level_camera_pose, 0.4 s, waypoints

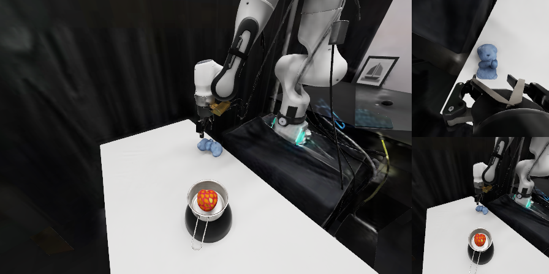R -6 431 661, -1 100 -2, -46 -2 -89, 84. Camera 540, -1 56 83, 100 2 0
R498608415499600498454498411084

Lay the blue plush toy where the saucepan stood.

R499627416501600500453500412084
